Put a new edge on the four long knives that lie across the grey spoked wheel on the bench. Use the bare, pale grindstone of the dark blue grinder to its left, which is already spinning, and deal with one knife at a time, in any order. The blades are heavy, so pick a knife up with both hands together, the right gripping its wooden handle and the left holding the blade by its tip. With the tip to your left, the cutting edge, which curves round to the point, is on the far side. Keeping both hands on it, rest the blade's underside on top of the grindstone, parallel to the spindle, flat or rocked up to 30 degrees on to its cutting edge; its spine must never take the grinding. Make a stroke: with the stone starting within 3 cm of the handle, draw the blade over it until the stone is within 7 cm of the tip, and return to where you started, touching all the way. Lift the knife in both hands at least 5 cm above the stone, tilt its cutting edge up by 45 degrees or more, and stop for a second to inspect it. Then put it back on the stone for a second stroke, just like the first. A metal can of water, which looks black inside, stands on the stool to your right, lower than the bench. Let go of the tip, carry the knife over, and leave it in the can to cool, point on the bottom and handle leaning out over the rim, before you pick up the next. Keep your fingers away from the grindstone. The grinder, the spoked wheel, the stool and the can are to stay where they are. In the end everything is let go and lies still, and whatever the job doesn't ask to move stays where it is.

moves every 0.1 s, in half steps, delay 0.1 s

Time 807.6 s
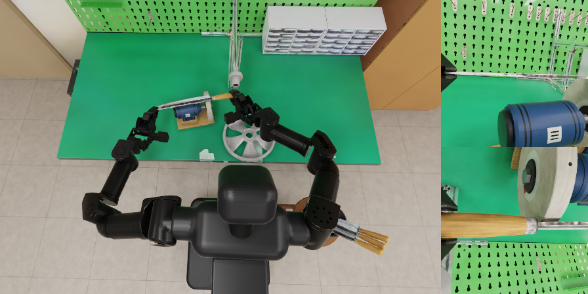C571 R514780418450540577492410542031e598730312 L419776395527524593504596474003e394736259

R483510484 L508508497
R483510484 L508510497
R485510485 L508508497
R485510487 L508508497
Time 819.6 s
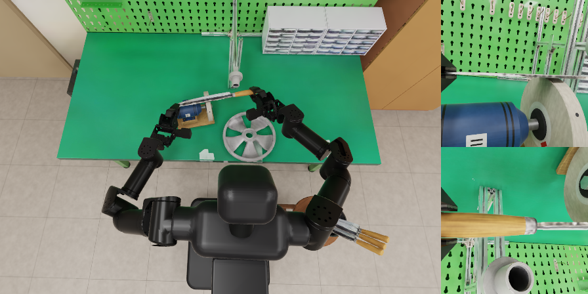C571 R537779422452542577491410543032e609731306 L442777399528523593506596474003e404747264

R434506480500496504490e476522502 L449506489
R430506479e470524501 L443504485498502502498
R434508478498496504490 L447504487
R440506480498496504490 L455506488
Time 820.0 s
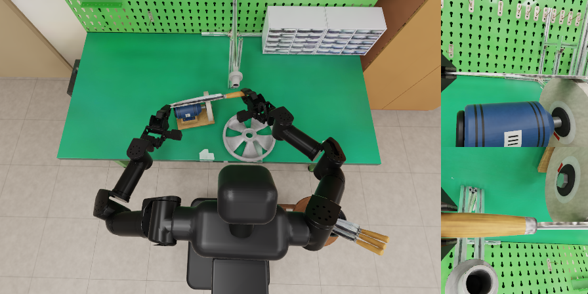C571 R526780419450541577492410542032e604734307 L431777398527524593505596474003e399743262

R447506483 L461504488
R444506481 L457506488498498504498
R459506484 L471506491
R467506485 L480506494
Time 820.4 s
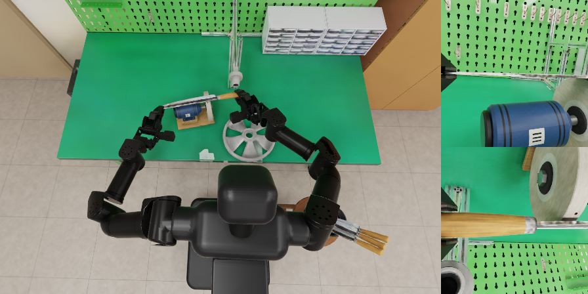C571 R519780418450540577493410543031e601735308 L425776396527524593504596474003e396739260

R469506485 L480506494
R469506485 L480506494
R471506487 L482504494
R475508488 L484504495
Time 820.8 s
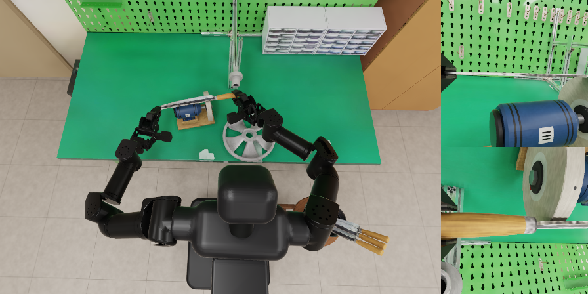C571 R516779418450540577493410543031e599735309 L422776395527524593504596474003e395738260

R477508488 L488504495
R477508488 L488504495
R477508488 L488504495
R481508488 L492504497
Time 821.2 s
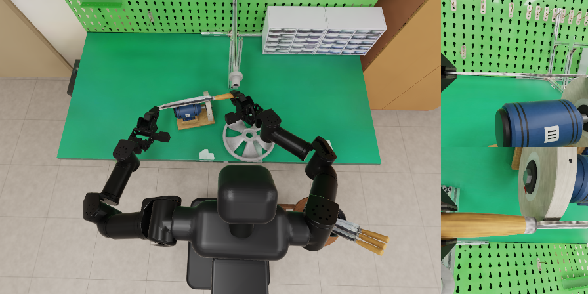C571 R514779417450540577493410543031e598736309 L420776395527524593504596474003e395737259

R489508489 L500504498
R491508489 L502504498
R491508491 L502504498
R493508491 L502504498
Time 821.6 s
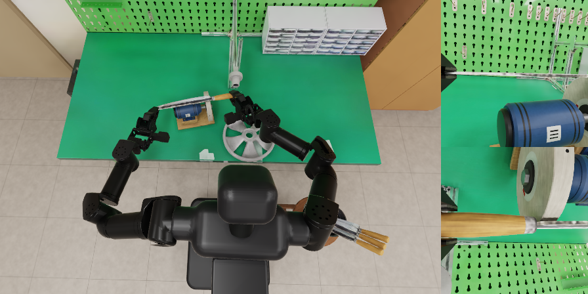C571 R514779417450540577493410543031e598736309 L419776395526525593504596474003e394736259

R493508491 L502504500
R493508491 L502504500
R493508491 L502504498
R493508491 L502504498
R493508491 L502504498
R493508491 L502504498
R493508491 L502504498
R493508491 L502504498
R493508491 L502504498
R499494488502496502490 L503488494502502500498
R503478484504498502490 L503474490504502502498
R509448465518498506490 L509444469518502504498
R511420447531500507490 L511420451532500505498
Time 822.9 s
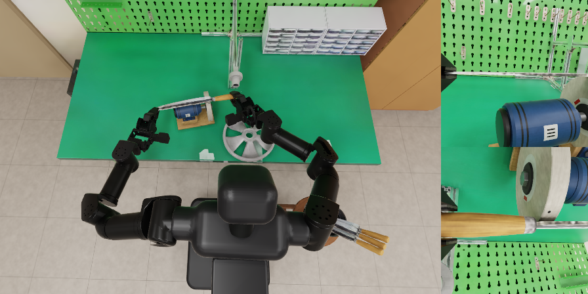C571 R515774414449535578494407537031e603736306 L420771392527520594502598479003e394736256

R555426433530504499490 L553448451530504499498
R593434430527506492490 L588478460527508492498
R620438437523508486490 L617496475521512486498
R626442440520510484490 L622504485518512484498
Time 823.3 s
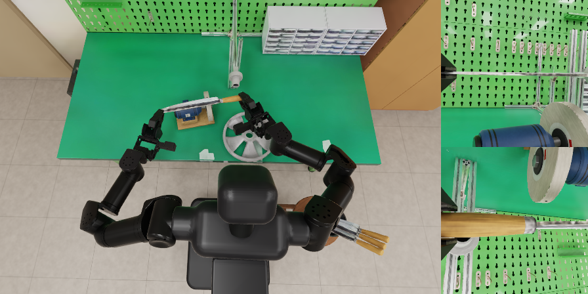C571 R531760402453521586491402519031e619733295 L435765384531500595505600498003e396739250

R628440444518510484490 L629504492518512482498
R630442444516510481490 L633508494516510479498
R628446440514510481490 L635512491514510479528
R625448433512512481490e570438400 L636512487512512479528
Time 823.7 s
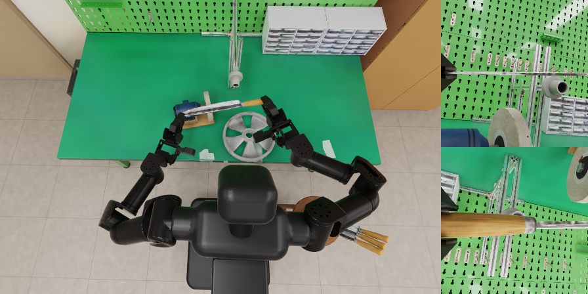C571 R556749390462517591480403510031e636722279 L462767381538485591518598508007e407752252

R624452425510512481490e560428391 L615520473510512481522
R626456417510512483490 L596528461508510483507
R621462407510512483490 L570546442505510484500
R618468401506514482490 L555556427505510484500
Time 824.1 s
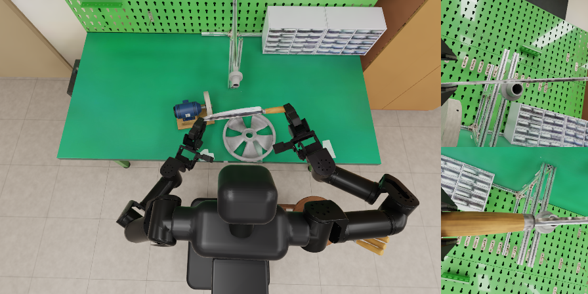C571 R580740374471514595469405505031e646705258 L484772373543473586532594513029e416759250

R610476394503514484490 L521544424492500499500
R607478391503512486490 L503524426483492512500
R601482385501512486490 L476496429478488518500
R601484383499512486490 L462492434474486522500
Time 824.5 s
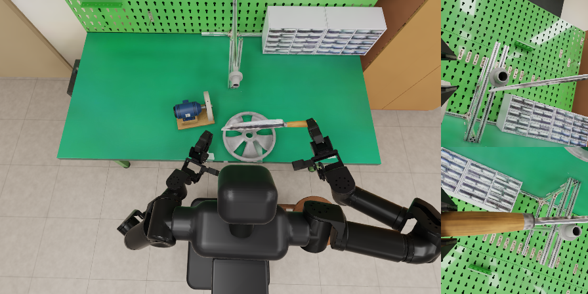C571 R600736353480514597461408505031e644682236 L486777358542484589527596504029e415757240

R598488379497512488490 L449484443474484524500
R598490379499514488490 L447482449474484524500
R594494376499514488490e415398438 L446484455474484524500
R590496374497514490490e414410456 L450490459476486524500
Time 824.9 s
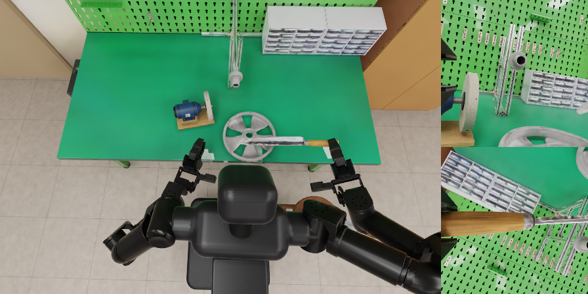C571 R618733329488514598455411507031e631660219 L476775348532509594510599487029e409748229

R591500370495514489490 L459508466480488518500
R591498370495514489490 L466522473483490514500e498484476
R587498370495516489490 L477526484487492511500
R585498367495516489490 L483518492493494507500
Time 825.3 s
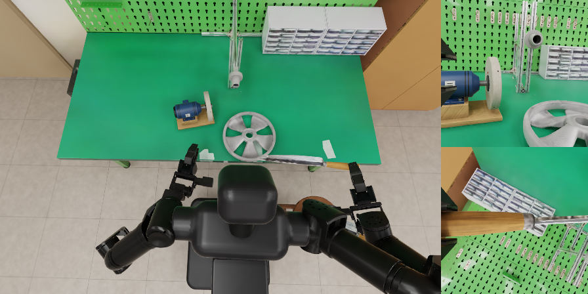C571 R634732304497517599450414513031e618648213 L470778343524524594500597475029e407744224

R581498365495516489490 L490510497
R579498365495518487490 L494506499
R575498364493518487490 L496504502
R571498362493518487490 L494502501
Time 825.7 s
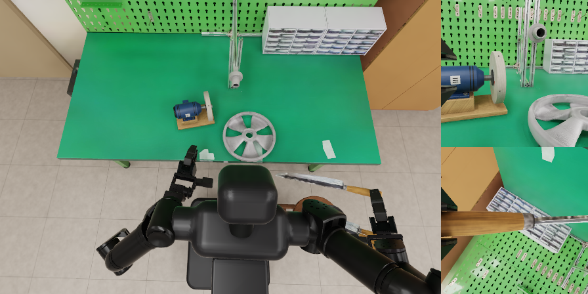C571 R650732277509520598446418521031e610644209 L469779342523526594500596474029e407744223

R569498360491522485490 L494500501
R563500361492524483490 L494500501
R557500361490524481490 L496500502
R553504358490528479490
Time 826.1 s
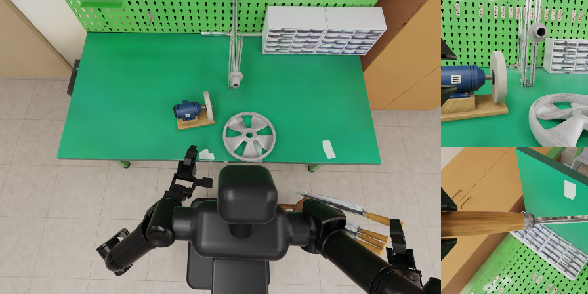C571 R663732250526524594442427535031e605645204 L469779342522526594499597474029e407744223

R545508364486532477490
R534514371482536474490
R528520392480536476490
R525524408480536478490
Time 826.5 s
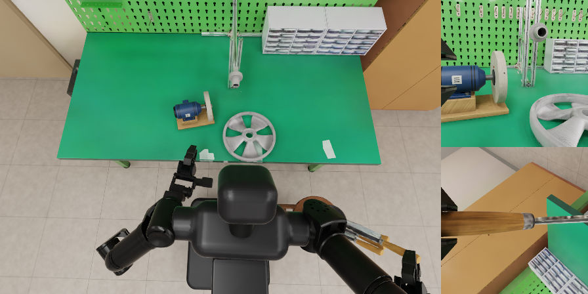C571 R671736224552529580442443558031e601648198 L469779342522526594499597474029e407744223

R522522438482530482490
R518520456485524487490e514510499
R512514477491514491490e524506506
R505514486492510495490
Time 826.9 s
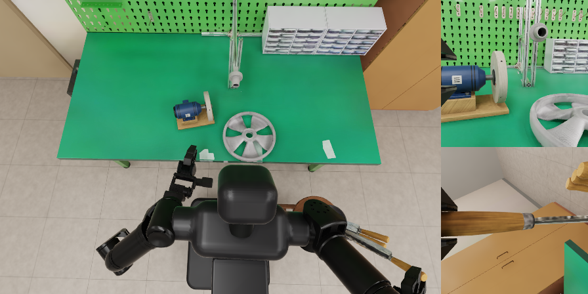C571 R676740214568531566448456574031e600650196 L469779342522526594499597474029e407744223

R503506494496504498490
hold
hold
hold
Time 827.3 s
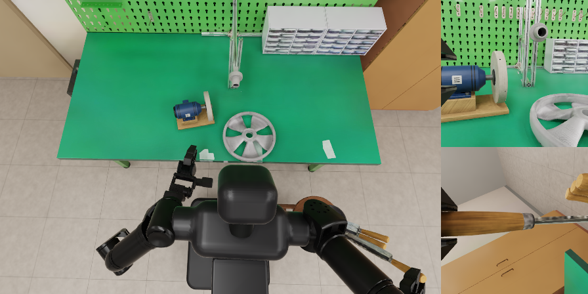C571 R676741213570531564450458575031e602651196 L469779342522526594499597474029e407744223

hold
hold
hold
hold
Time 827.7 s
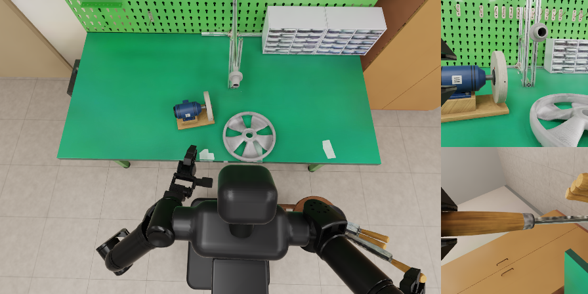C571 R676741213570531564449458575031e602651196 L469779342522526594499597474029e407744223

hold
hold
hold
hold
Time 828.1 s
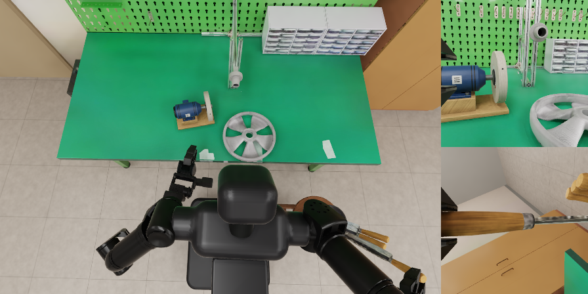C571 R676741213570531564449458575031e602651196 L469779342522526594499597474029e407744223

hold
hold
hold
hold
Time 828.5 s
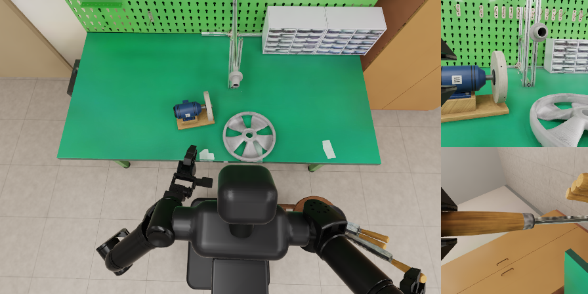C571 R676741213570531564449458575031e602651196 L469779342522526594499597474029e407744223

hold
hold
hold
hold
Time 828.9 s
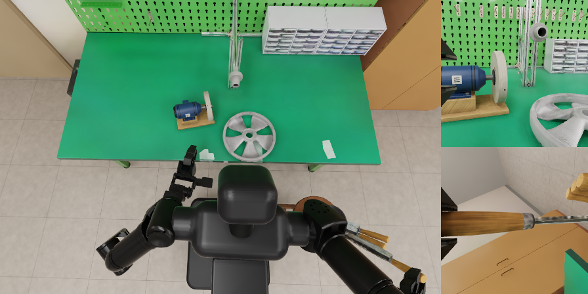C571 R676741213570531564449458575031e602651196 L469779342522526594499597474029e407744223

hold
hold
hold
hold
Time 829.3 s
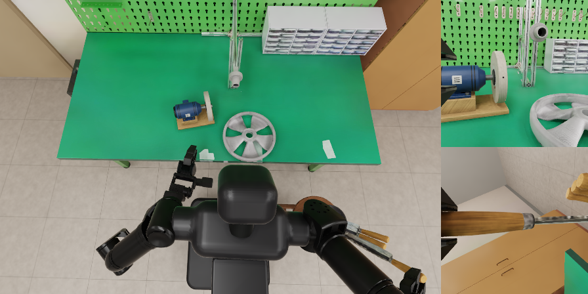C571 R676741213570531564449458575031e602651196 L469779342522526594499597474029e407744223

hold
hold
hold
hold
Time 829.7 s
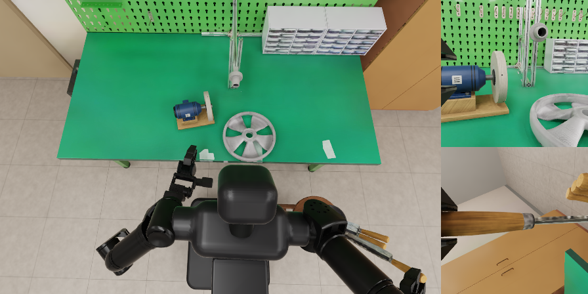C571 R676741213570531564449458575031e602651196 L469779342522526594499597474029e407744223

hold
hold
hold
hold
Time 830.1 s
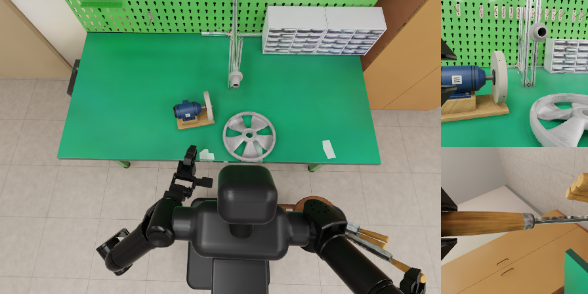C571 R676741213570531564449458575031e602651196 L469779342522526594499597474029e407744223

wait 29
R498510502
R496518504502500502490
R491546509
R489566515503500506490
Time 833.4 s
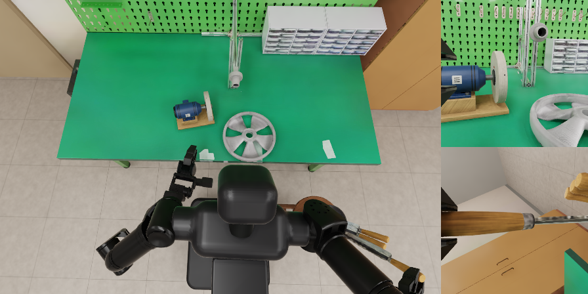C571 R676744214570531565449458575031e604655194 L469779342522526594499597474029e407744223

R484588521505498509490
R484596525505498509490
R483602527505498509490
R483602531505496509490
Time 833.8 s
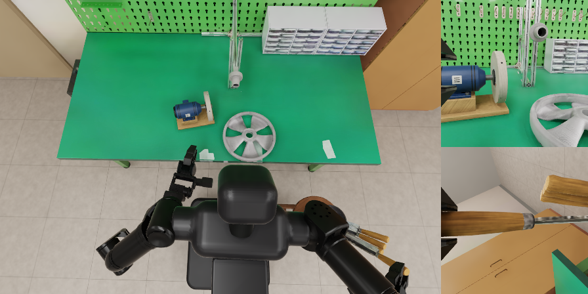C571 R673761217568532566451454574031e610667190 L469779342522526594499597474029e407744223

R483602531505498509490
R483600531505498509490
R483590529505498507490
R483580527506498505490
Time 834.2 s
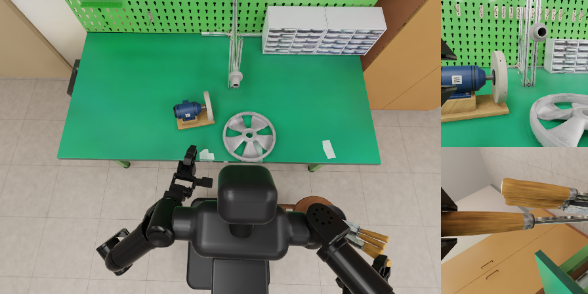C571 R670780222566534567452450572031e615683188 L469779342522526594499597474029e407744223

R486568523506500503490
R488558521
R490546517504500502490e481546484
R493538515e474538481
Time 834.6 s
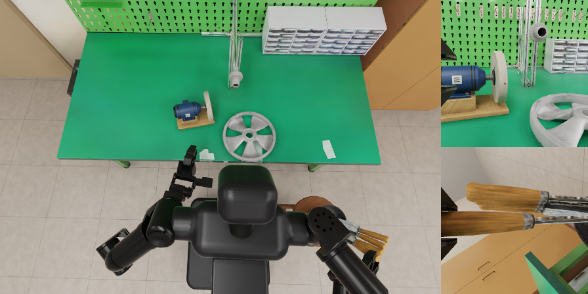C571 R668791226565533569452447570031e615694186 L469779342522526594499597474029e407744223

R497524506
R499516506
R496510504502498502540
R498506500502498502540e469504483
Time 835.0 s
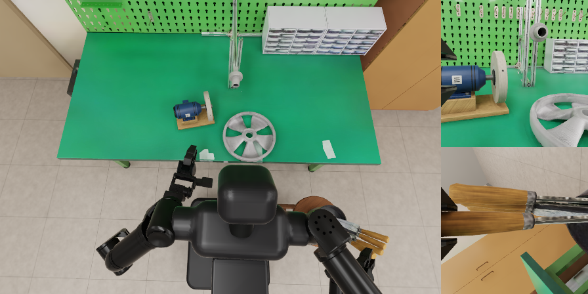C571 R667795226565532569453446570034e611699184 L469779342522526594499597474029e407744223

R502504496500500502540e460506478
R507502491500504500536
R505504494500502500522
R502506496500500500512
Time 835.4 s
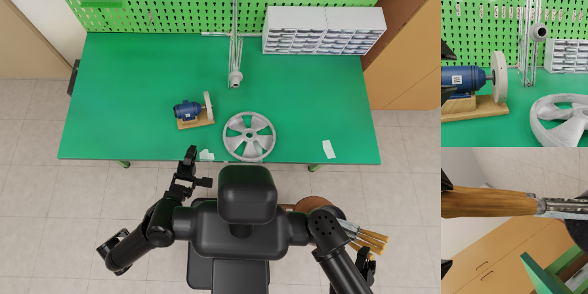C571 R668795225565533569453446570087e606700181 L469779342522526594499597474029e407744223

R500506498e471510487
R500506498e463510485
R502502496
hold
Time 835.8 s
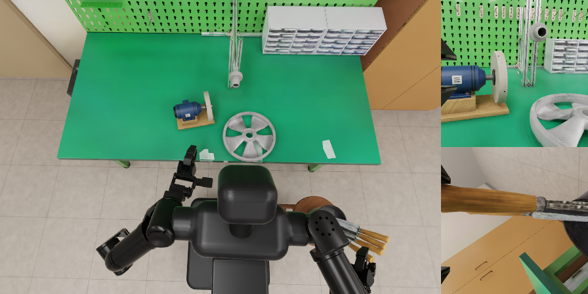C571 R668796225565532569453446570089e603701180 L469779342522526594499597474029e407744223

hold
hold
R492498495
R485496489
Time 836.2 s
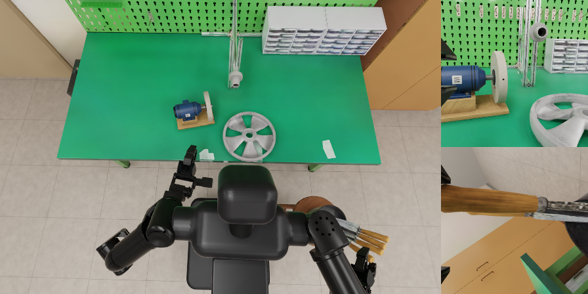C571 R668796225565532569453446570089e601700179 L469779342522526594499597474029e407744223

R469486469
R456480454e448478481
R445466445e436462478
R441452446
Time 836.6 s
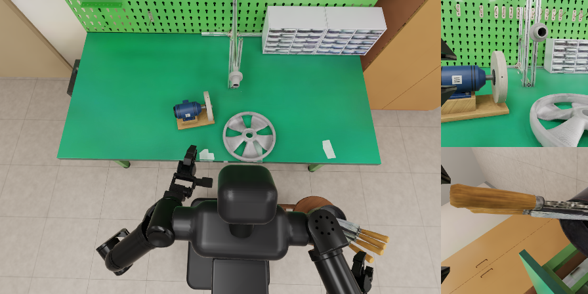C571 R660792218564532570452446569089e595696177 L469779342522526594499597474029e407744223

R440438472
R444430493
R457434504
R465446505
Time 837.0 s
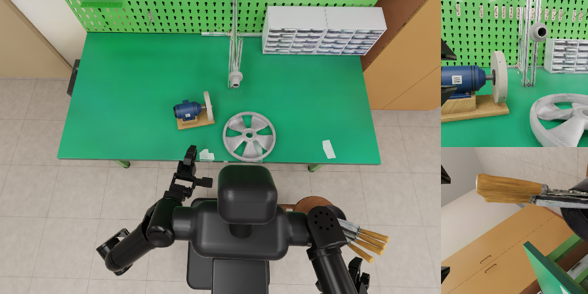C571 R650779216565532569453446569089e588685176 L469779342522526594499597474029e407744223

R477464506
R486476503e507470509
R494488499e513484507
R496498500
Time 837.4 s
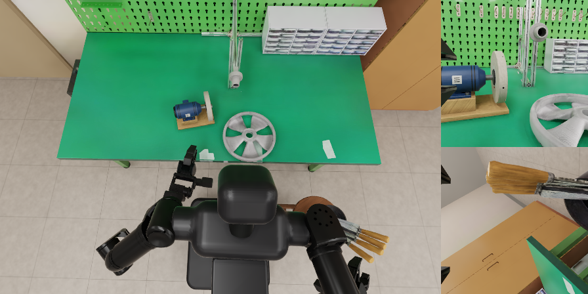C571 R647773217565532569453446570089e586678177 L469779342522526594499597474029e407744223

hold
hold
hold
hold
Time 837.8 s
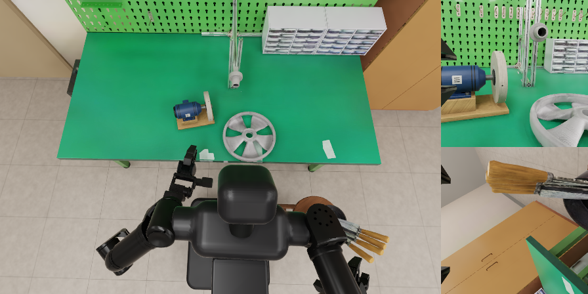C571 R646773217565533569453446570089e587677177 L469779342522526594499597474029e407744223

hold
hold
hold
hold
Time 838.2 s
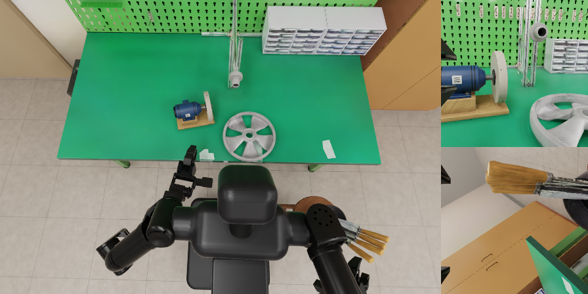C571 R646773217565533569453446570089e587677177 L469779342522526594499597474029e407744223

hold
hold
hold
hold
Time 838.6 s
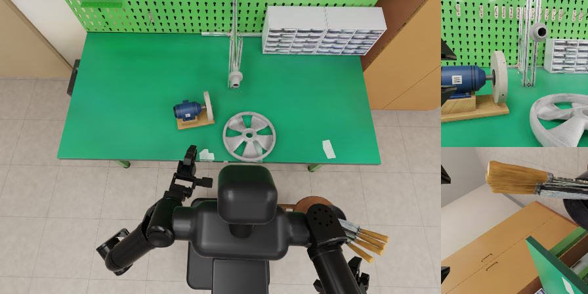C571 R646773217565533569453446570089e587677177 L469779342522526594499597474029e407744223

hold
hold
hold
hold
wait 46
done
